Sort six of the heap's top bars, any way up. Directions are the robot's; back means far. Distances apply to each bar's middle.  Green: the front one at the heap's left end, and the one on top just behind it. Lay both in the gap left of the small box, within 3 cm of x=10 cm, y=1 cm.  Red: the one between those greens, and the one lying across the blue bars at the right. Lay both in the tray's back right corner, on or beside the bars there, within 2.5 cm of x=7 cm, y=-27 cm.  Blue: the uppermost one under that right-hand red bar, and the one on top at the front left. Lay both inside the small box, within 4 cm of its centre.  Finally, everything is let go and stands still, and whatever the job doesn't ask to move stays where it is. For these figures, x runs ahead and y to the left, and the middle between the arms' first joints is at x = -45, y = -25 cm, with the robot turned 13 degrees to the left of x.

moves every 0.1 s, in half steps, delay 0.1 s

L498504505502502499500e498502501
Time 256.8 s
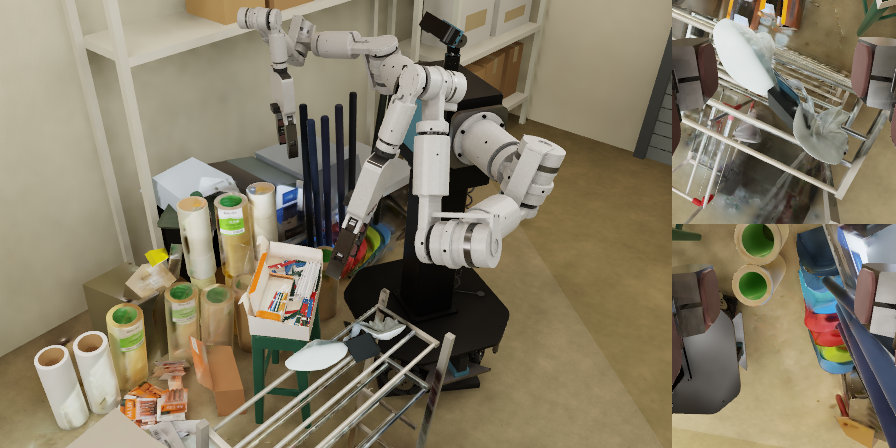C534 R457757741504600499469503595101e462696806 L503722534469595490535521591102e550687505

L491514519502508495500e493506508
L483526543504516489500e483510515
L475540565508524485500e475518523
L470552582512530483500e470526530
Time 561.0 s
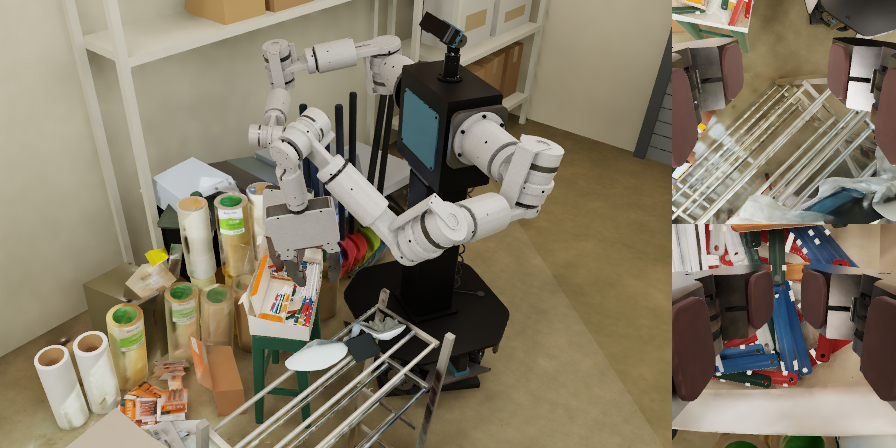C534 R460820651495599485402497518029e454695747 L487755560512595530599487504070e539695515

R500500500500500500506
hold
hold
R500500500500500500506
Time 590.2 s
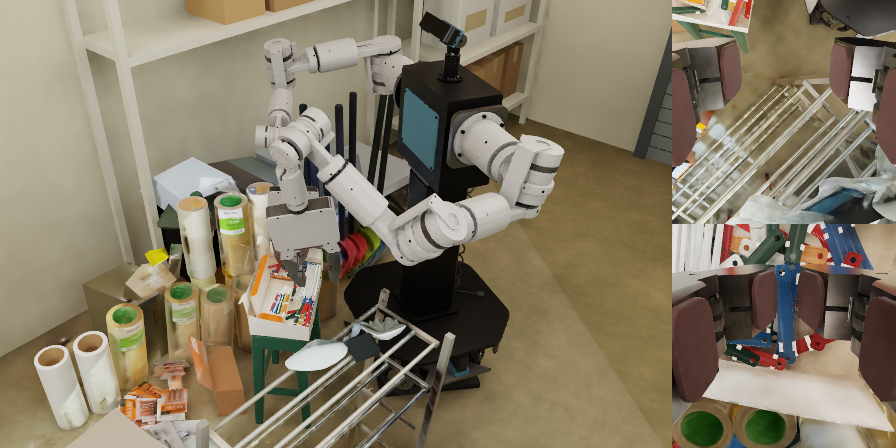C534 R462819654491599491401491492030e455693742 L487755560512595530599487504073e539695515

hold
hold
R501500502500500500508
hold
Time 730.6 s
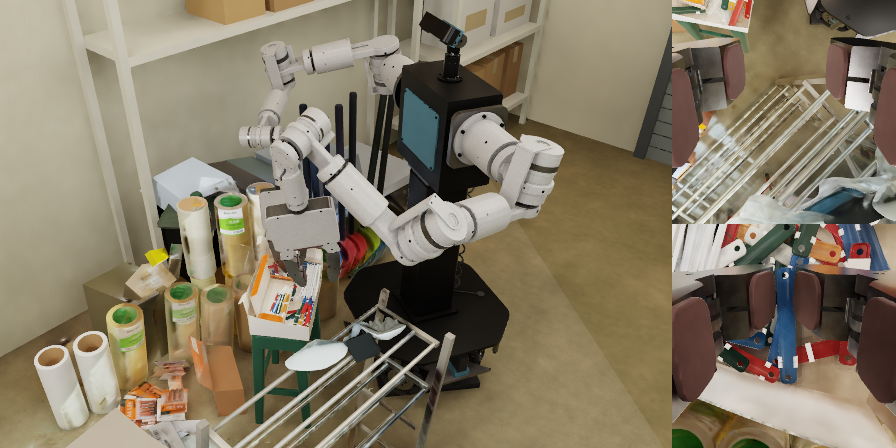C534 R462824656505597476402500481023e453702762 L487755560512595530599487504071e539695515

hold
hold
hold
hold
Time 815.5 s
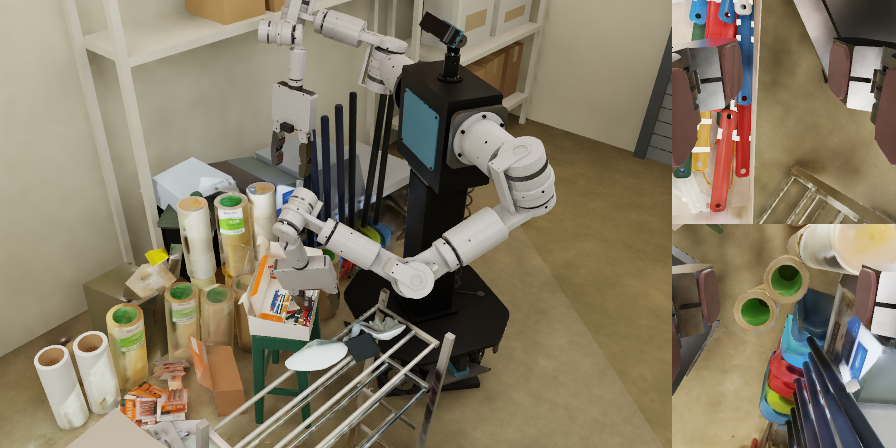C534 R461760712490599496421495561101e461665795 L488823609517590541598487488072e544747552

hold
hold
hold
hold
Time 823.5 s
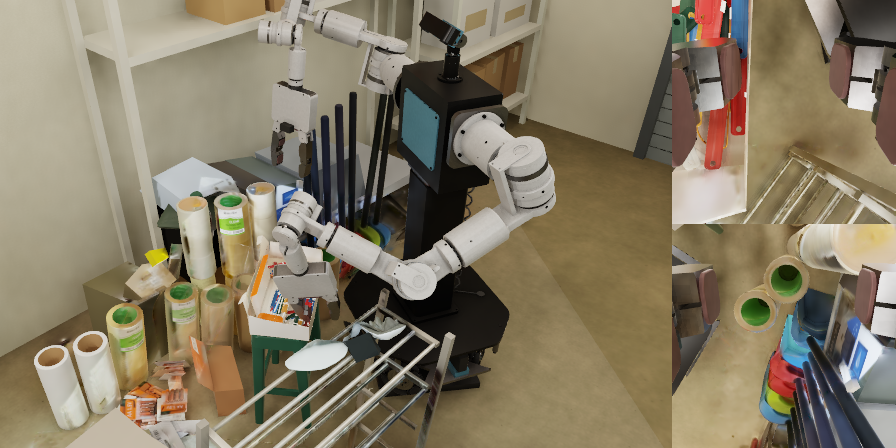C534 R461760712490599496421495561101e461665795 L488825600517591537598486489073e544747549

hold
hold
hold
hold
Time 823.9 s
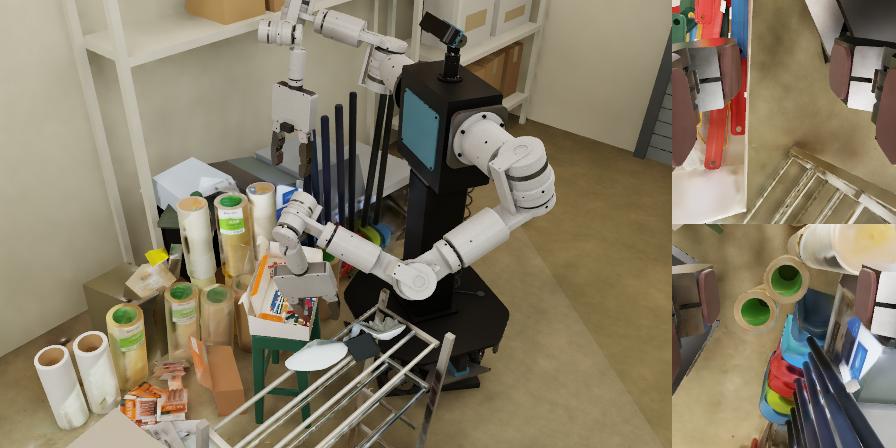C534 R461760712490599496421495561101e461665795 L488825600517591537598486489071e544747549

hold
hold
hold
hold
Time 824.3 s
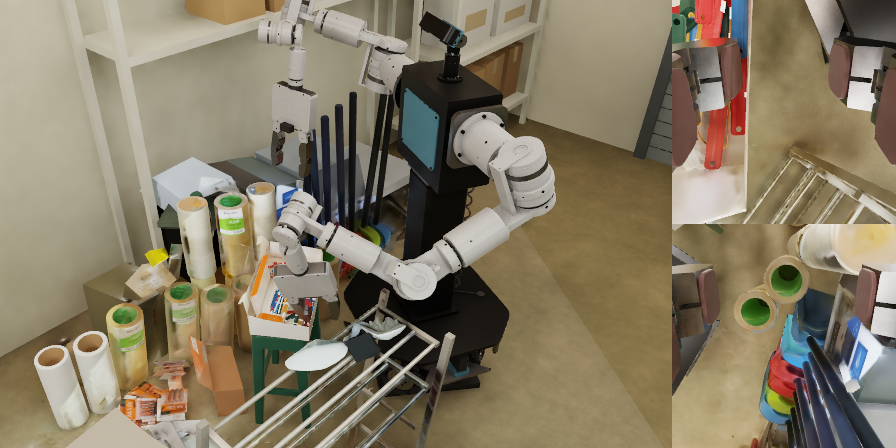C534 R461760712490599496421495561101e461665795 L488825600517591537598486489070e544747549

hold
hold
hold
hold
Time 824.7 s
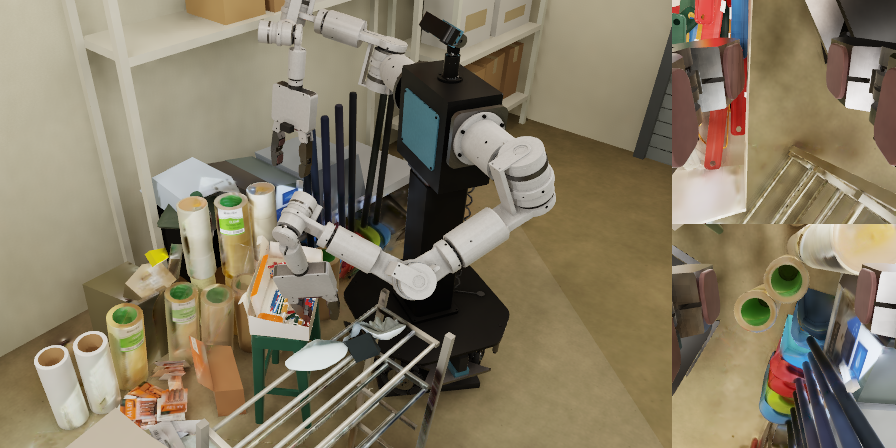C534 R461760712490599496421495561101e461665795 L488825600517591537598486489070e544747549

hold
hold
hold
hold
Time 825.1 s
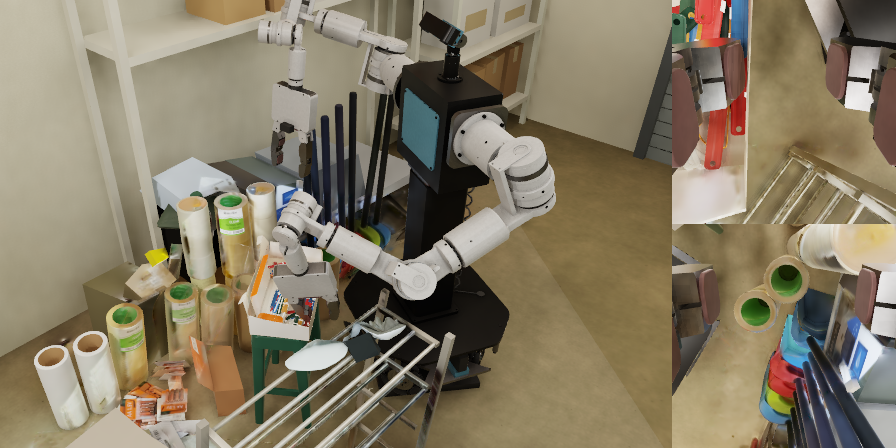C534 R461760712490599496421495561101e461665795 L488825600517591537598486489070e544747549

hold
hold
hold
hold
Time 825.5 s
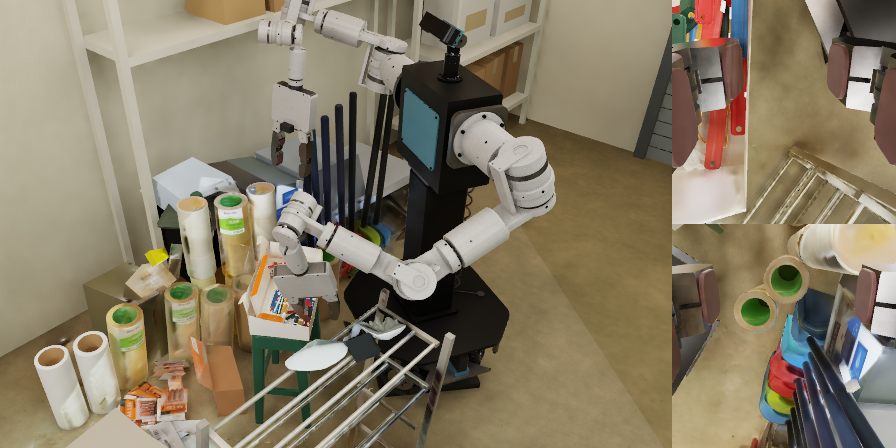C534 R461760712490599496421495561101e461665795 L488825600517591537598486489072e544747549

hold
hold
hold
hold
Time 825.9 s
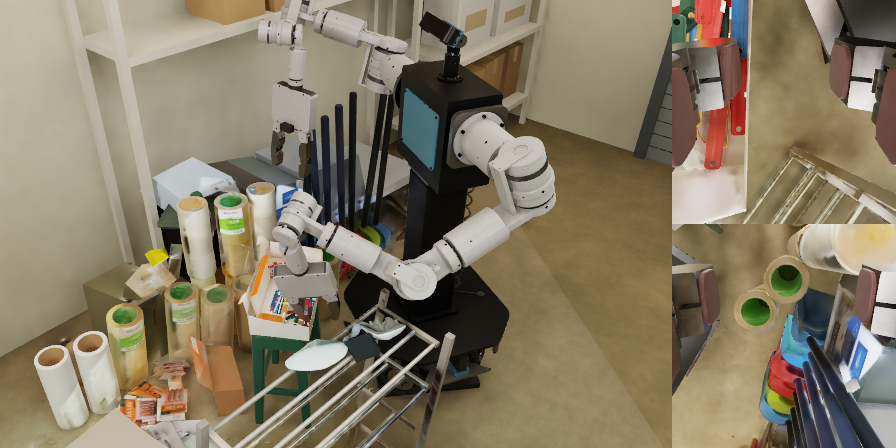C534 R461760712490599496421495561101e461665795 L488825600517591537598486489073e544747549

hold
hold
hold
hold
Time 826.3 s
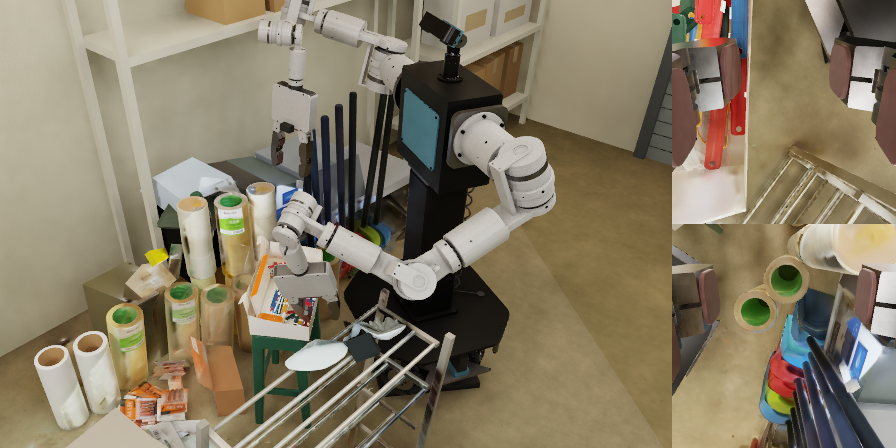C534 R461760712490599496421495561101e461665795 L488825600517591537598486489072e544747549

hold
hold
hold
hold
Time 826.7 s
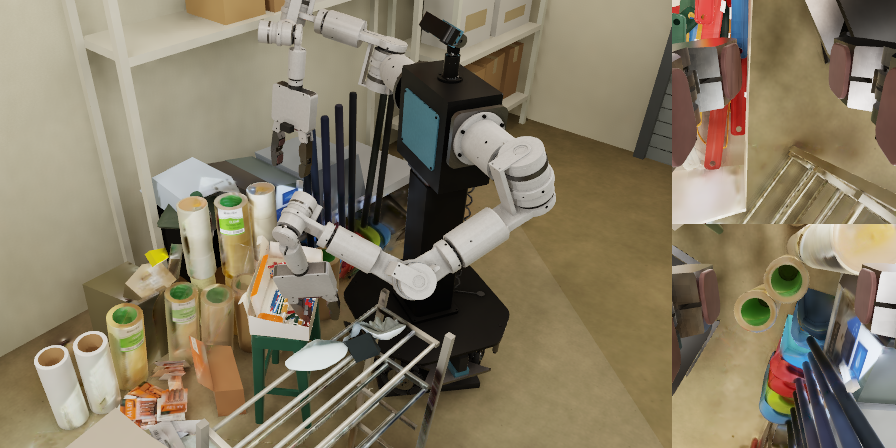C534 R461760712490599496421495561101e461665795 L488825600517591537598486489070e544747549

hold
hold
hold
hold
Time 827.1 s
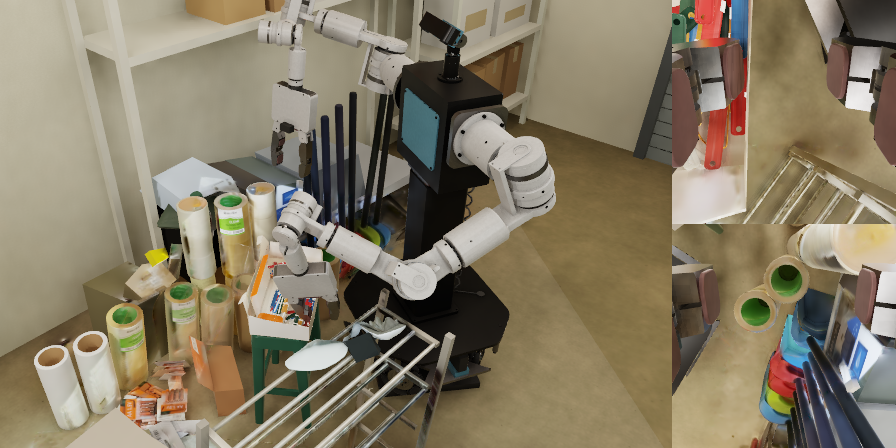C534 R461760712490599496421495561101e461665795 L488825600517591537598486489069e544747549

hold
hold
hold
hold
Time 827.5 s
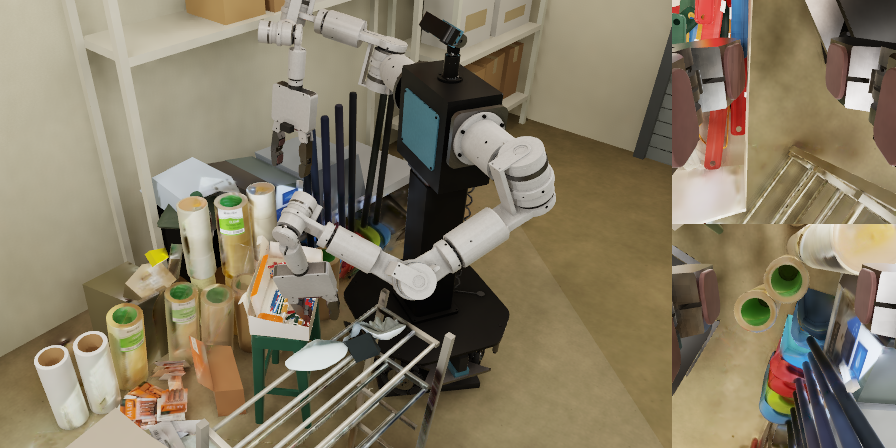C534 R461760712490599496421495561101e461665795 L488825600517591537598486489070e544747549

hold
hold
hold
hold
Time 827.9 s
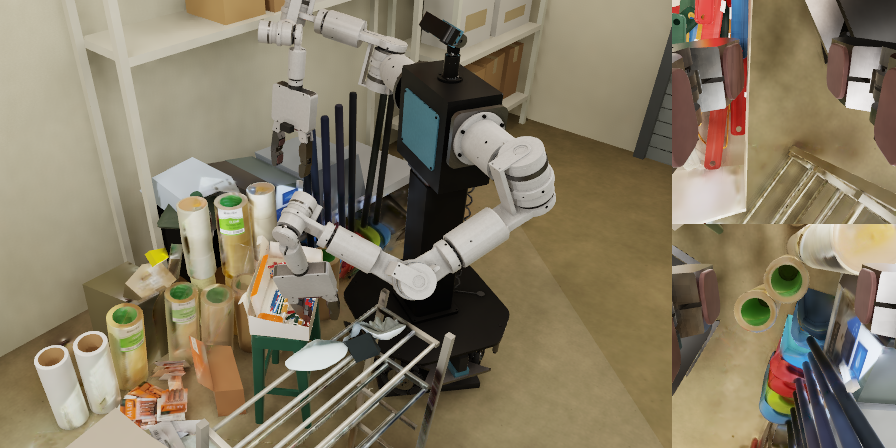C534 R461760712490599496421495561101e461665795 L488825600517591537598486489071e544747549

hold
hold
hold
hold
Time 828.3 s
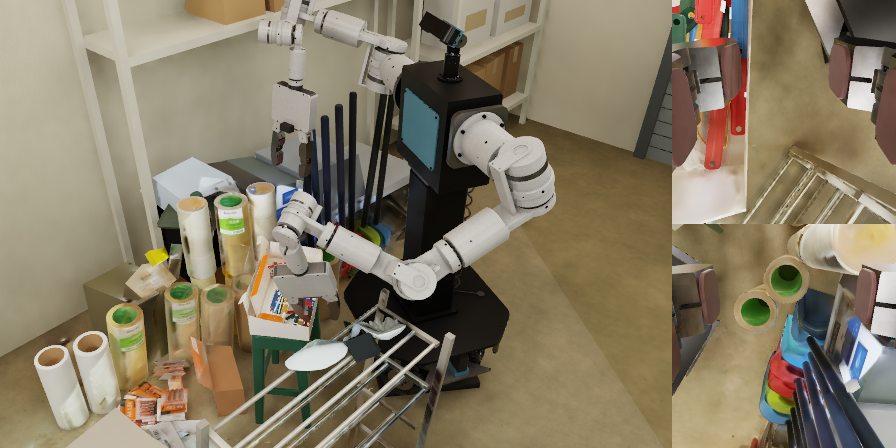C534 R461760712490599496421495561101e461665795 L488825600517591537598486489073e544747549

hold
hold
hold
hold
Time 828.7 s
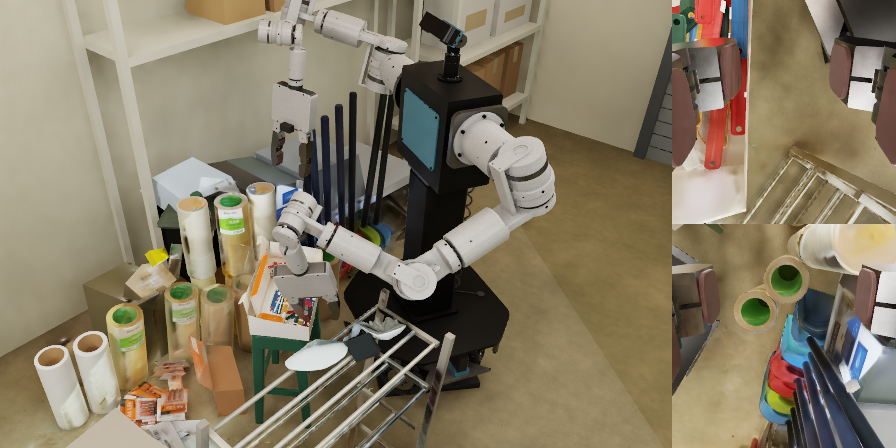C534 R461760712490599496421495561101e461665795 L488825600517591537598486489073e544747549

hold
hold
hold
hold
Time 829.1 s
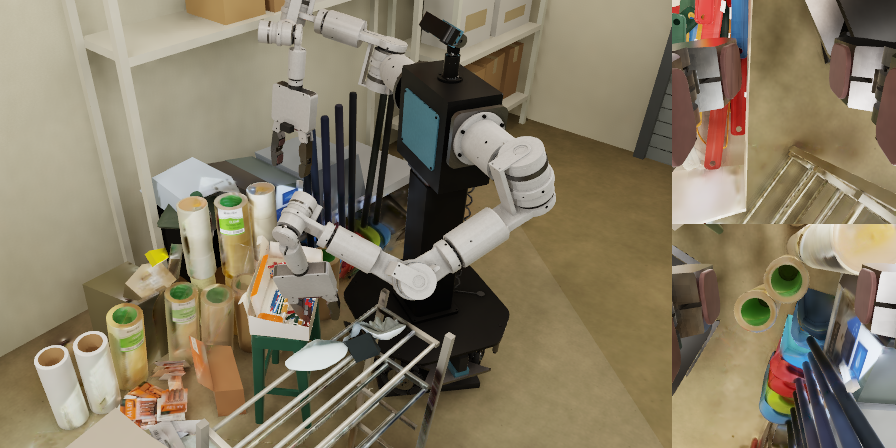C534 R461760712490599496421495561101e461665795 L488825600517591537598486489071e544747549

hold
hold
hold
hold
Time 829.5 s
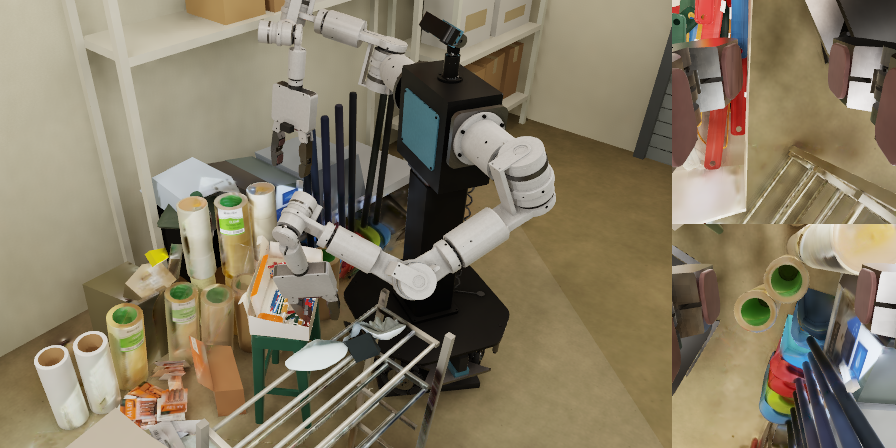C534 R461760712490599496421495561101e461665795 L488825600517591537598486489070e544747549

hold
hold
hold
hold
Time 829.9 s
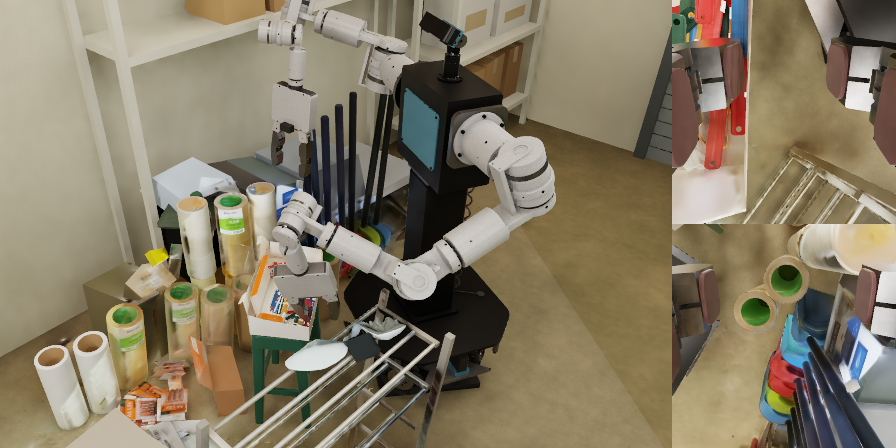C534 R461760712490599496421495561101e461665795 L488825600517591537598486489070e544747549

hold
hold
hold
hold
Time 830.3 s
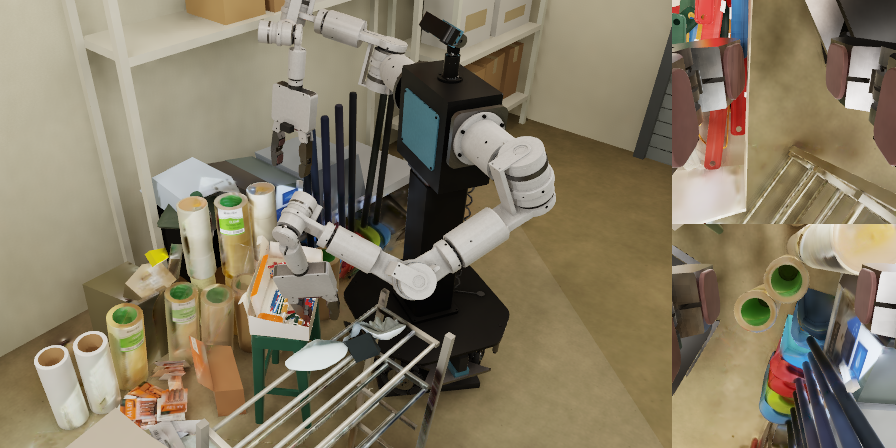C534 R461760712490599496421495561101e461665795 L488825600517591537598486489071e544747549

hold
hold
L500502500
L503502501
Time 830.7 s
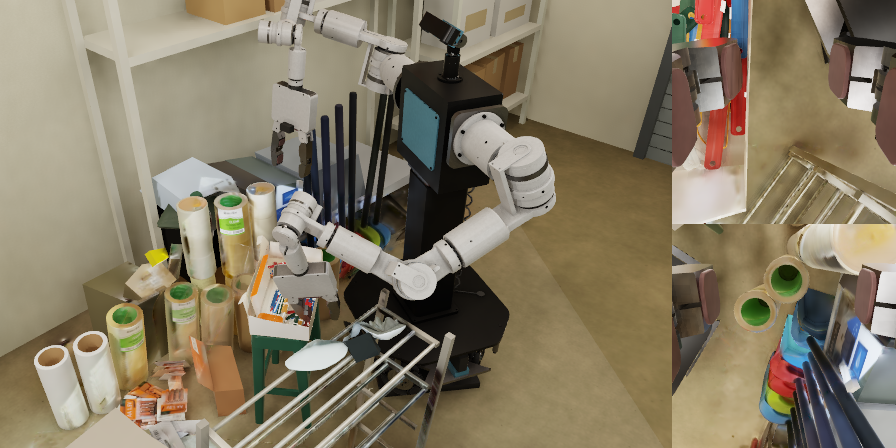C534 R461760712490599496421495561101e461665795 L488825600517591537598486489073e544747549

hold
L502500499
L502500499
L504500498
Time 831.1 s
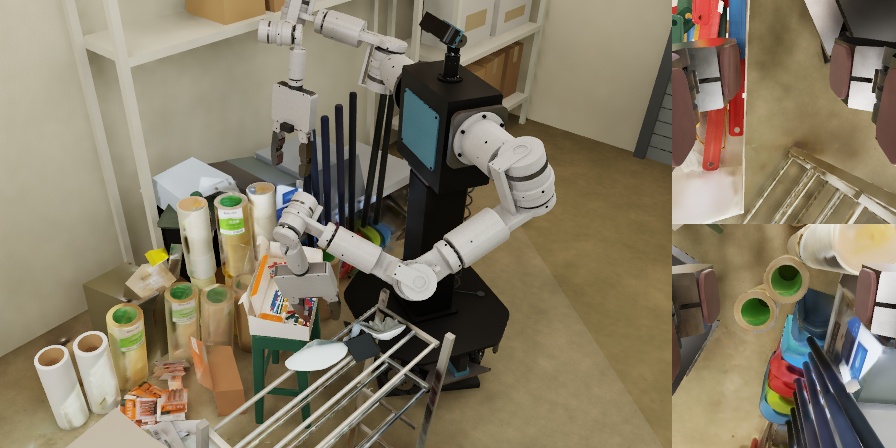C534 R461760712490599496421495561101e461665795 L488825600517591537598486488073e545747549

L504500498
L502502499
hold
hold
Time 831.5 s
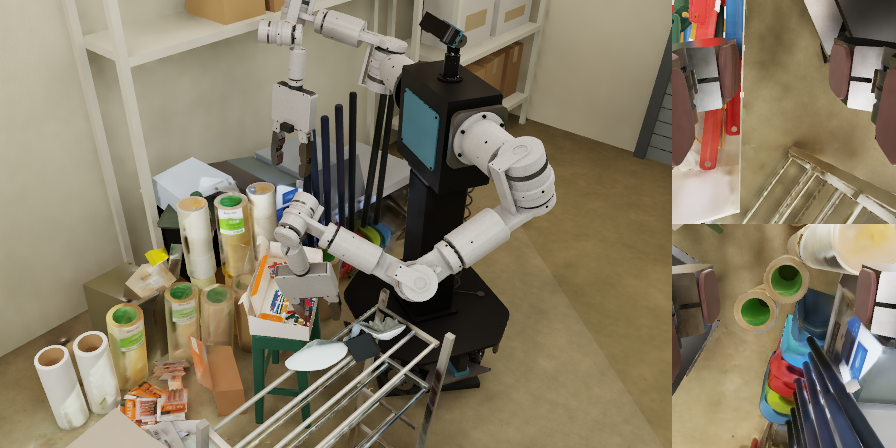C534 R461760712490599496421495561101e461665795 L488825600517591537598487488071e545748549

hold
hold
hold
hold
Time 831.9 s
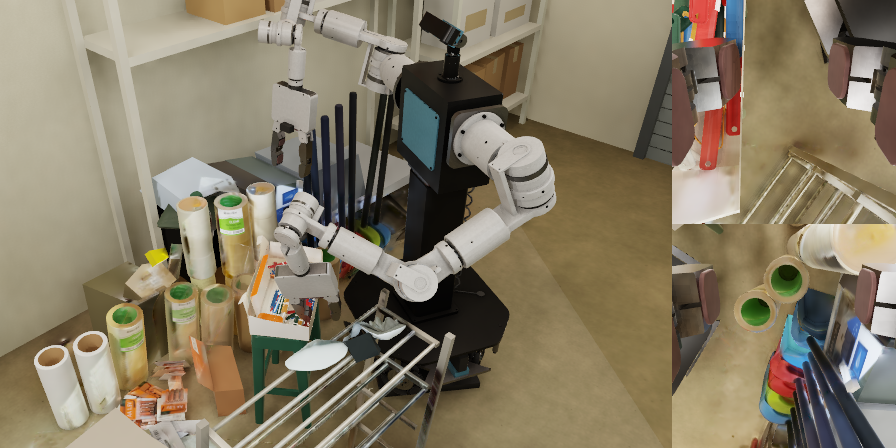C534 R461760712490599496421495561101e461665795 L488825600517591537598487488071e545748549

hold
hold
hold
hold
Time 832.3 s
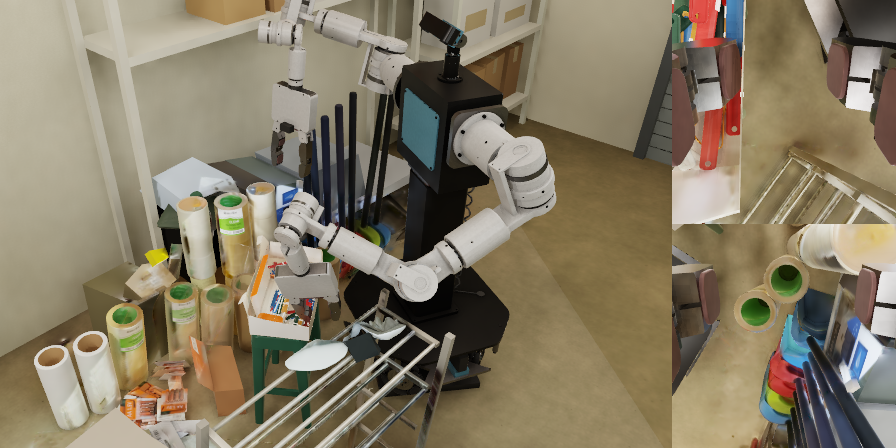C534 R461760712490599496421495561101e461665795 L488825600517591537598487488071e545748549

hold
hold
hold
hold
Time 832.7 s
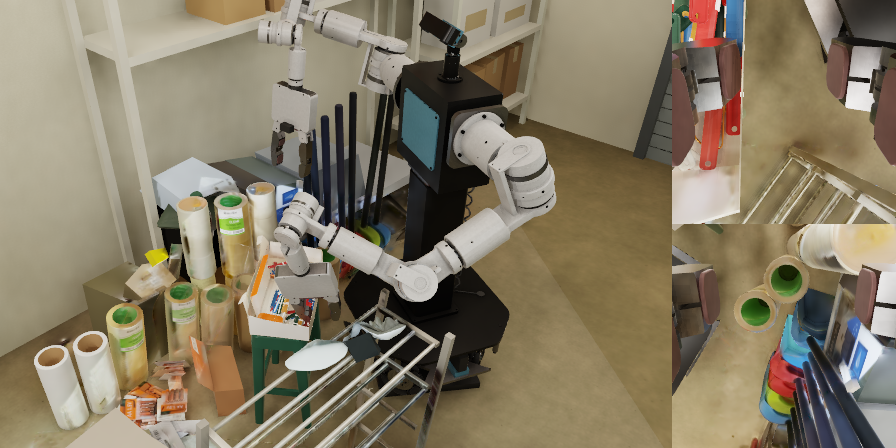C534 R461760712490599496421495561101e461665795 L488825600517591537598487488071e545748549

hold
hold
hold
hold
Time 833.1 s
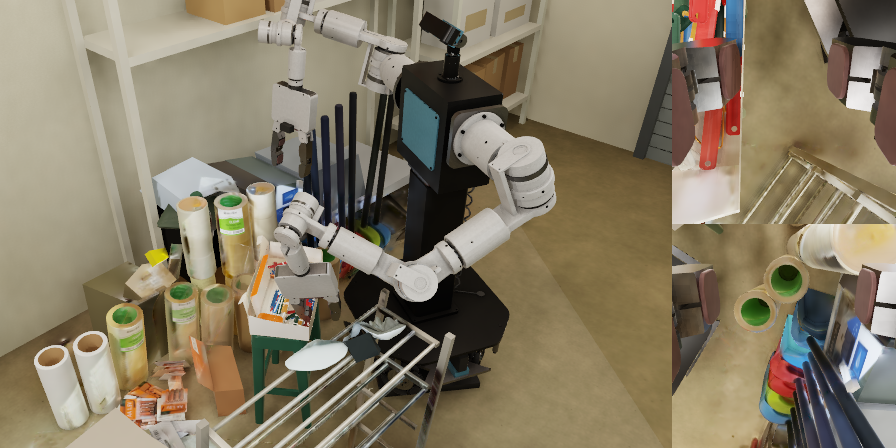C534 R461760712490599496421495561101e461665795 L488825600517591537598487488072e545748549

hold
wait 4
L496496502
L495492504503500501500
L494492507
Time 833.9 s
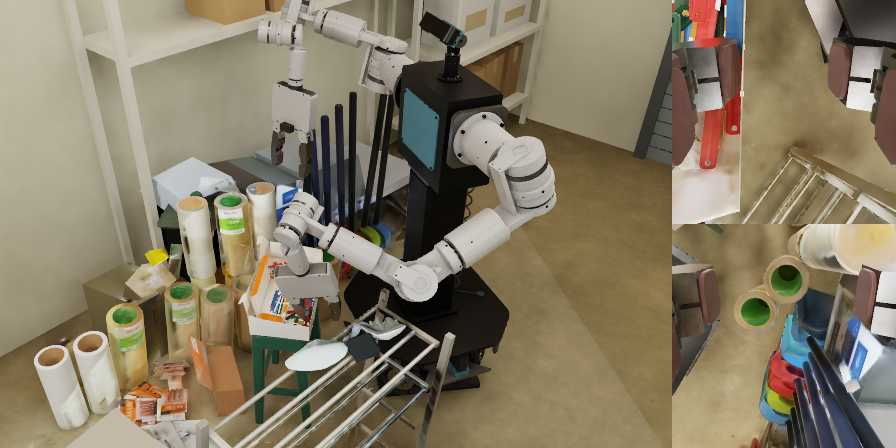C534 R461760712490599496421495561101e461665795 L488825600517591537598487489071e545748549

L494494507504500500500
L495496509
L498498505504498498500
L498498505
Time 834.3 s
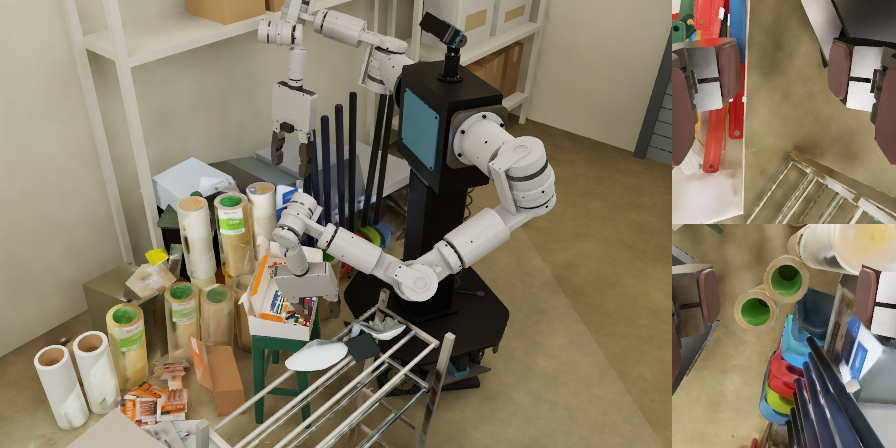C534 R461760712490599496421495561101e461665795 L488824601517590539598486488071e545747548

L495498504503500501500
L495498504504500500500
L498498505
L498498505
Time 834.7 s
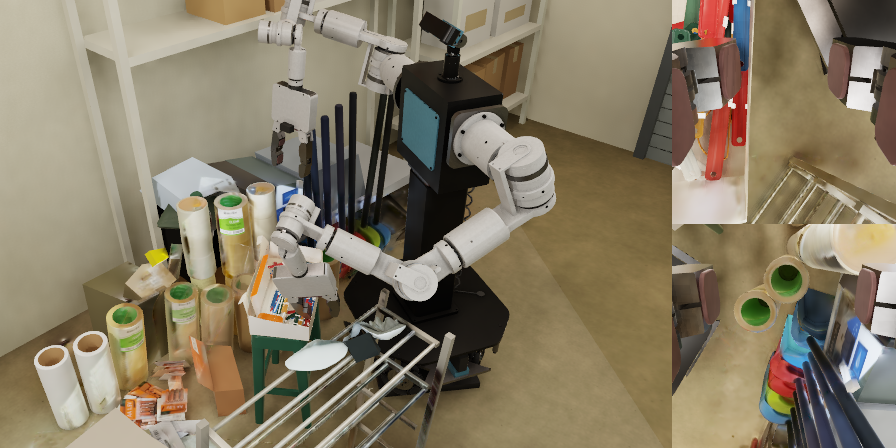C534 R461760712490599496421495561101e461665795 L488823602517589542598486489071e544747548

L497500504503500501500
L495500504
L495500504502500499500
L498500505504500498500
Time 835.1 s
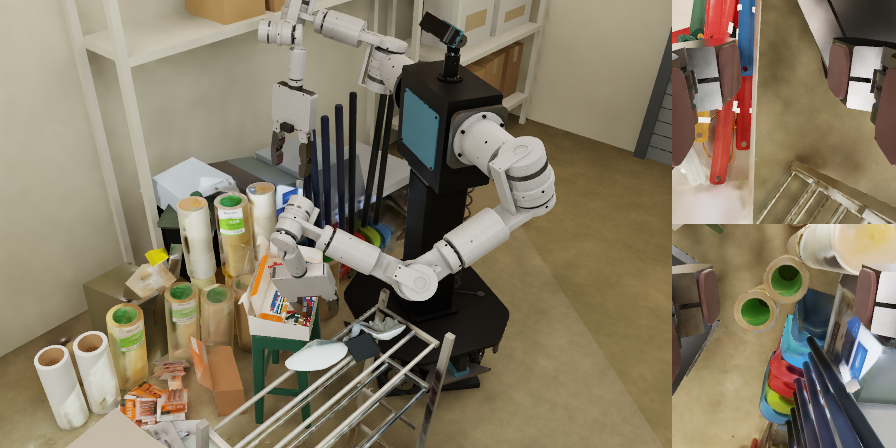C534 R461760712490599496421495561101e461665795 L487823603517589543598486489071e544747549

L497498504
L497498504
L497500504503500501500
L497502504
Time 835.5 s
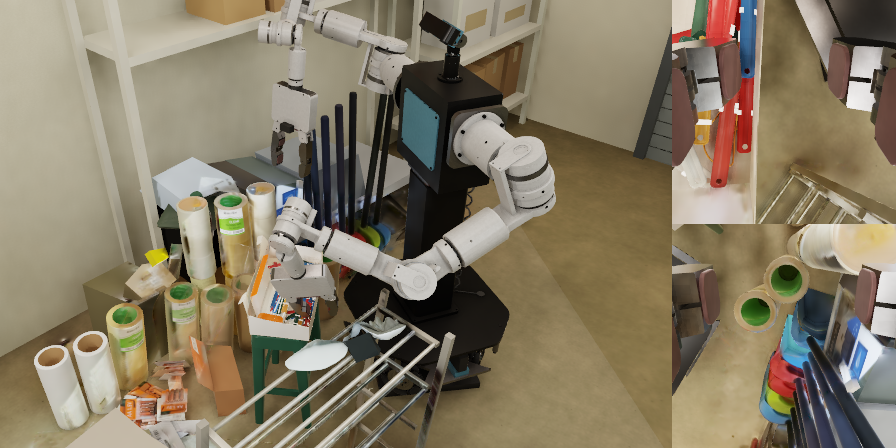C534 R461760712490599496421495561101e461665795 L486823604517588544598486488071e544746549

L497500504
L499500503502500499500
hold
hold
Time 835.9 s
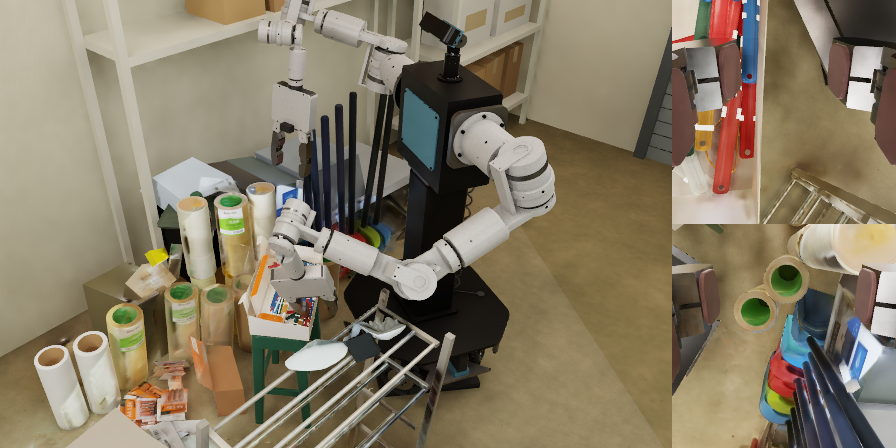C534 R461760712490599496421495561101e461665795 L486823604518587546598486488071e544746549

hold
hold
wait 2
L499502503
hold
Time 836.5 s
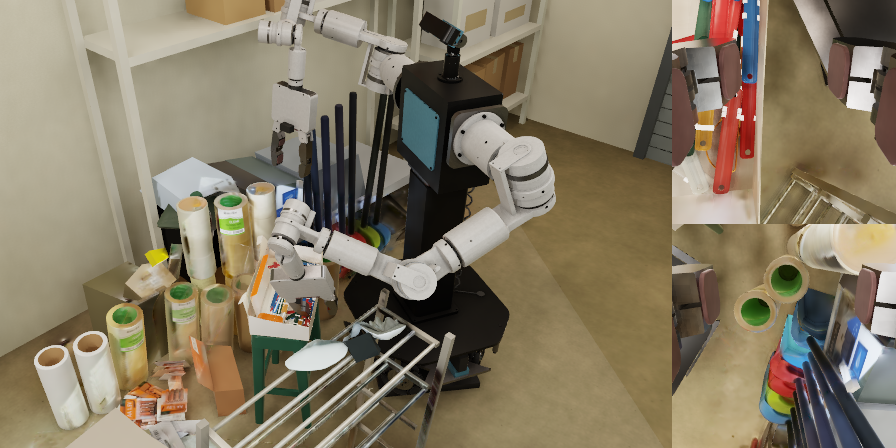C534 R461760712490599496421495561101e461665795 L486823604518587546598486488071e544746549

hold
L500502500
L501504502
hold
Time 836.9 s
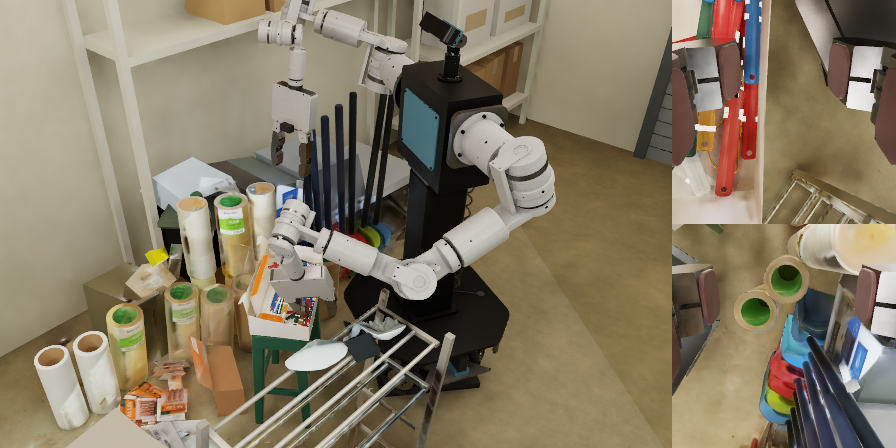C534 R461760712490599496421495561101e461665795 L486823605517587546598486489071e544746549

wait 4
L500502500
hold
hold
hold
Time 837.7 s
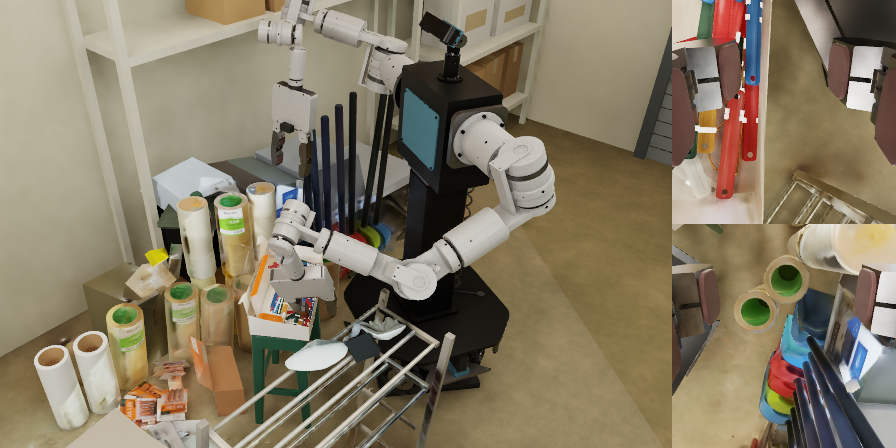C534 R461760712490599496421495561101e461665795 L486824605517587546598487488071e544746549

hold
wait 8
L497500499
hold
L497500499
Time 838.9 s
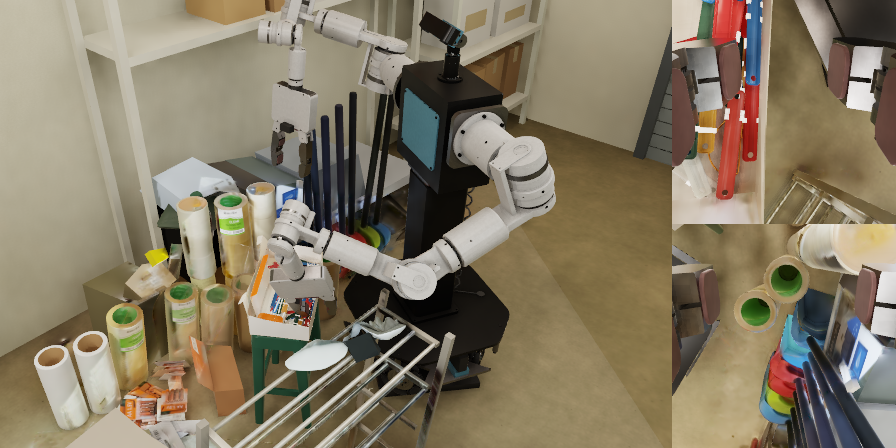C534 R461760712490599496421495561101e461665795 L485824605517587546598486488071e544746549

L496500500
L495500498
L495500498
L495500498
